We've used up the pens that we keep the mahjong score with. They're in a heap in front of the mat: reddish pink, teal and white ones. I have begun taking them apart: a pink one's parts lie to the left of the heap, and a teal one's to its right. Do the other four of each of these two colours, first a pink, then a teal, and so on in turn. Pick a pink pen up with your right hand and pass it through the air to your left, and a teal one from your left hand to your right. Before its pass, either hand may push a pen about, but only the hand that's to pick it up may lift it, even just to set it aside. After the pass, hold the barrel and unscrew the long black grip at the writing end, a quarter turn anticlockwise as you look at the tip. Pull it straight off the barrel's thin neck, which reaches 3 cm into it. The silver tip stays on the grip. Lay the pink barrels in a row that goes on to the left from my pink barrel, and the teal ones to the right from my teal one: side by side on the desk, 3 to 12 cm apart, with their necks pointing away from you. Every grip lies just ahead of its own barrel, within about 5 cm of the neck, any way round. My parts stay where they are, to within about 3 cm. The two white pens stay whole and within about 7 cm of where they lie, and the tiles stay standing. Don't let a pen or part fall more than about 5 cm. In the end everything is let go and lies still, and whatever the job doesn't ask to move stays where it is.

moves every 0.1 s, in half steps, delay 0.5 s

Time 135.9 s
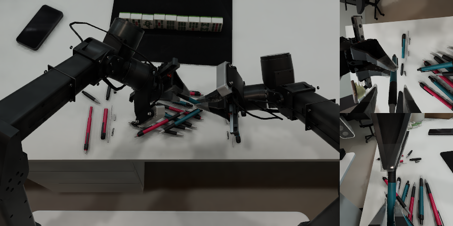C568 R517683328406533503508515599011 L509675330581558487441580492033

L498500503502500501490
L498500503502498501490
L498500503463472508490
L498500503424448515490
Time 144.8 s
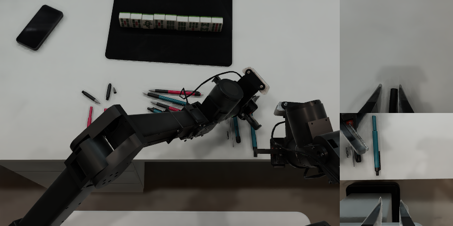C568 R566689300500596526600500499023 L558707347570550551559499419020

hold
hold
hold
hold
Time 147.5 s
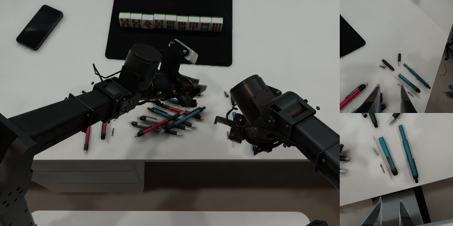C568 R543689311500598518594506466023 L516680340581551527553453430026

R444500516490532506500 L427480471474510494500
R443502515491532504500 L428478472474510494500
R445504514491532504500 L428474472475510492500
R445506514491530504500 L428474472475508492500
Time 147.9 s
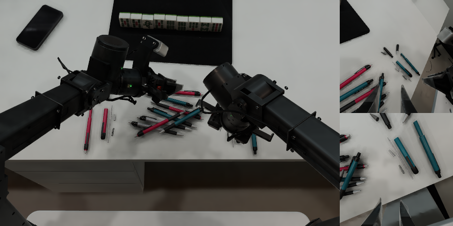C568 R532689316500599514586507449022 L502676337584551518550440438026

R447510515489532503500 L429474470472508493505
R451512513489530503500 L434476470474508494505
R457512510492526502500 L443480471475508492500
R469508505492520502500 L457482475479508492500
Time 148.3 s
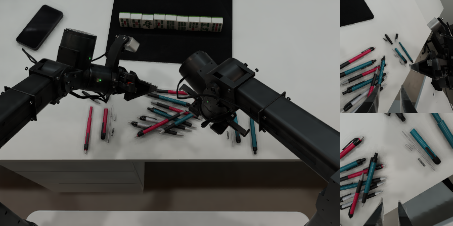C568 R521689321500599510575507434019 L488674335586551508547429448026

R472508504493518500500 L479484481488506493500
R473510503493518500500 L496486486495504492500
R476510502495516501500 L503488490497502494500
R479508499495514501500 L504488493497502494500
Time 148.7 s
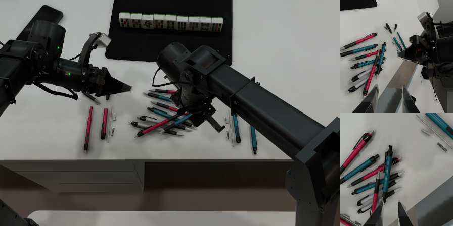C568 R511691325500600506562504421019 L473671332586550498545421459030

R484506500496512500500 L504488493497502494500
R485506498496510500500 L504488493497502494500
R488506497496508500500 L503492495
R488506497495508501500 L501494498
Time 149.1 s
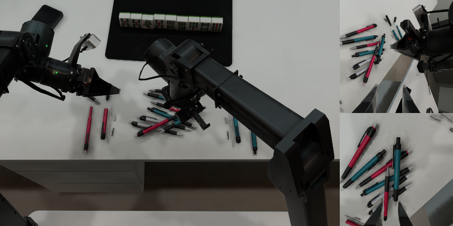C568 R506693327500600503555503416019 L471670330586550495544420460030

R488506497495508501500
R491504495496506500500
R497500494
R500498493
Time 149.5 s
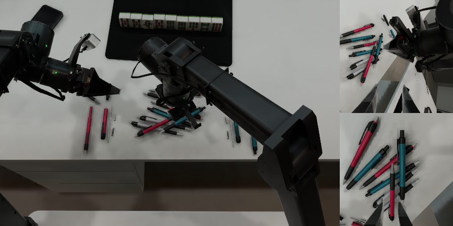C568 R503694329500600502550502413019 L472669330587548494542418461030

R500500493
R500500493
R500500493
R500500496
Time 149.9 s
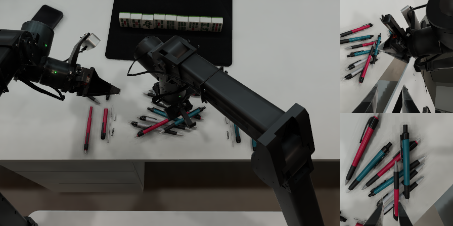C568 R502695329500600502547501412019 L472669329588548494542418461030

hold
hold
hold
hold
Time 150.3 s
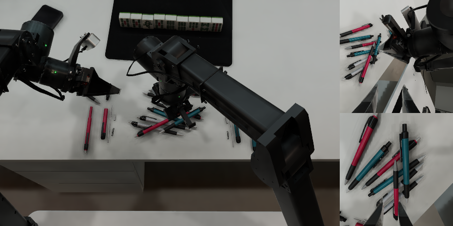C568 R502695329500600501547501412019 L472669330588548494542418461030

R505524503 L503502499
R512546507 L507504500
R510554511 L510506499
R505550512 L511506497
R501544510 L510504499
R496540507 L510504499
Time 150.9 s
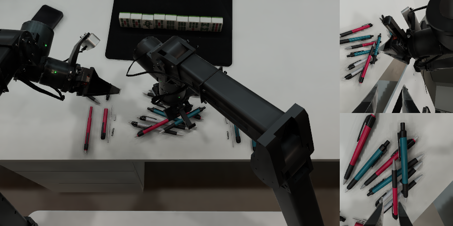C568 R502696328501600500547499412019 L472669330588548494542418461030

R496528507 L510504499
R497520505 L510504499
R501512503502498501482 L510502499
R501506503502498501482 L511502497
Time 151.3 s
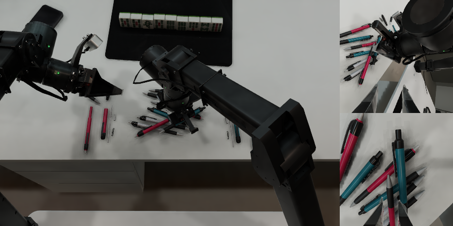C568 R504706329501600499546499411019 L473670330588547494542418461030

R501486503502498501491 L511502497
R500468500500498500492 L510504499
R502458501500498500492 L510504499
R502456501 L508504498
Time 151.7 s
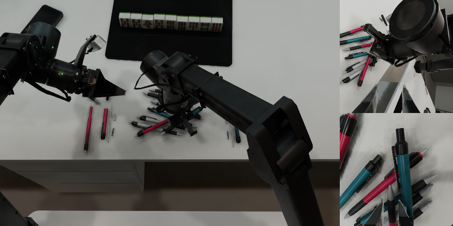C568 R504709329500600500546500411010 L475671330588547493542418461030

R498460503512496512492 L508504498
R496462507523492520492 L509504501
R492462514530488527492 L510504499
R487464518533488531492 L510504499
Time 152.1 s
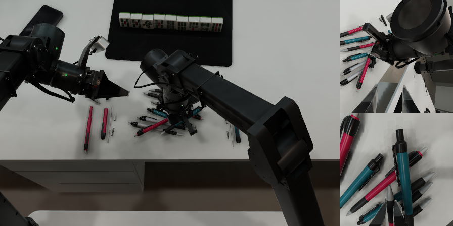C568 R504705330500600500546500411010 L477671329588547493541418461030

R487466518534488529492 L508504498
R486464520534488529492 L509504501
R484462519535488527492 L509506501
R484460519537488528492 L509506501
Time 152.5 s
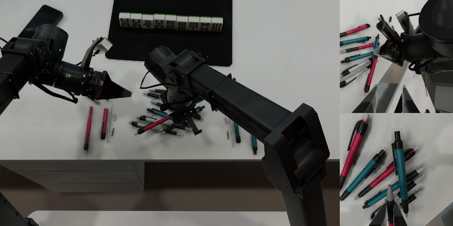C568 R505700329492599509548512413010 L478672329588547493541417461030

R484458519537488528492 L507506500
R485458521537488528492 L507506500
R484458523538488527492 L507506500
R484456523539490528492 L509506501
